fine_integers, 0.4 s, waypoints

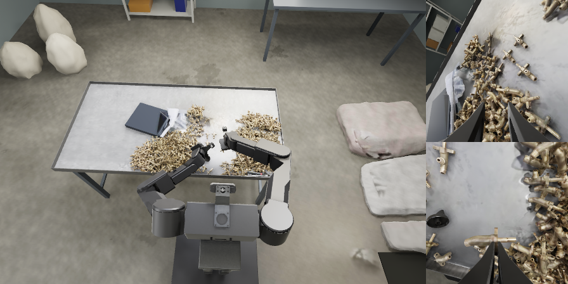R 527 -29 107, 13 10 -99, 31 -95 -6, 4. L 536 130 116, 87 -2 -49, -41 -59 -70, 25. Camera -194 29 1373, 52 2 -86, 5 -100 1
52729,-2900,10660,-30140,-4646,-2226,351,53565,13021,11622,-21257,10898,-12496,2545

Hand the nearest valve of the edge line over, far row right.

53235,-1442,11892,-28680,-4064,-1561,0,50780,12076,12618,-17138,13994,-13387,2656
